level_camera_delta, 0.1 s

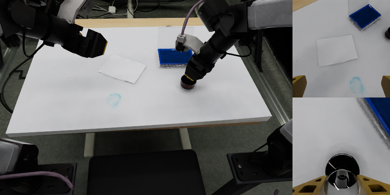R 163 476 462, -32 93 15, 49 3 87, 32. L -138 353 446, 50 67 54, 80 -12 -59, 87. Camera 549, 3 80 60, 100 -4 0

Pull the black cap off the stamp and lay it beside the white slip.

R489466508506493508468 L538518500505519495498
